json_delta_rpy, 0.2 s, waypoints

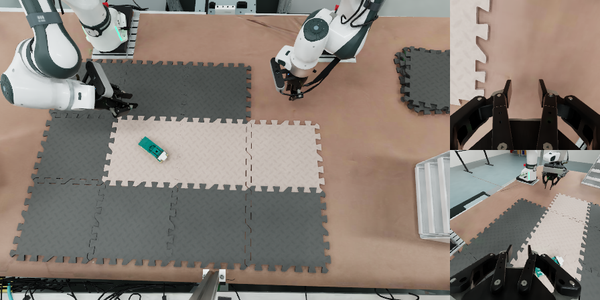R 416 -296 215, -34 55 -76, 86 52 -1, 42. L 304 287 89, -1 2 -100, -98 -20 1, 42. Camera 872 45 1041, -32 -2 -95, -2 100 -1

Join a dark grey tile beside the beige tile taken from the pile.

{"right": {"position": {"x": 0.8, "y": 0.3, "z": 0.4}, "rotation": {"roll": 0.3, "pitch": -0.1, "yaw": -0.1}}, "left": {"position": {"x": 19.1, "y": 50.4, "z": 10.0}, "rotation": {"roll": -0.8, "pitch": -1.9, "yaw": -0.9}}}
